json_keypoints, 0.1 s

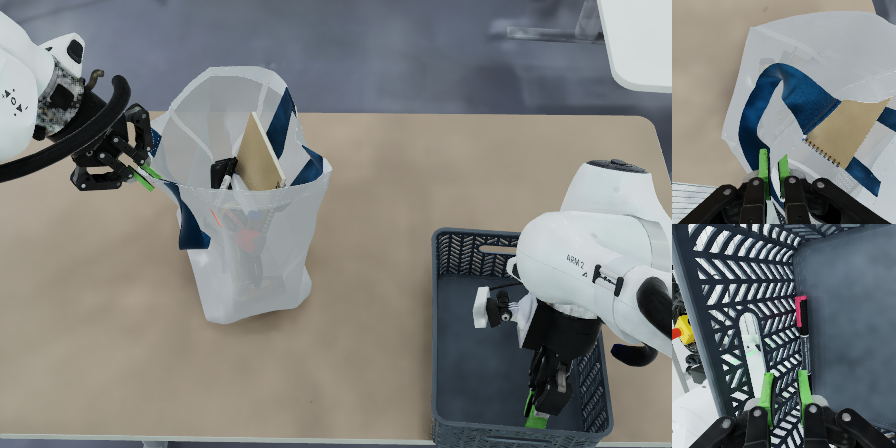R 258 -282 88, -52 19 -83, 83 -13 -55, 18. L 535 230 228, 9 -43 -90, 66 -65 38, 7. Camera -97 -26 1045, 56 0 -83, 0 -100 0
{"right": {"points": [321.0, -304.4, 187.6, 242.6, -279.0, 98.3, 274.2, -284.0, 77.3]}, "left": {"points": [524.1, 282.1, 335.5, 544.3, 221.6, 232.9, 526.4, 239.3, 222.6]}}

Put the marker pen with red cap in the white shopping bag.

{"right": {"points": [319.6, -303.7, 180.4, 241.3, -278.9, 90.8, 273.3, -283.7, 69.9]}, "left": {"points": [523.9, 282.1, 335.3, 541.8, 223.9, 231.4, 528.6, 236.9, 223.8]}}
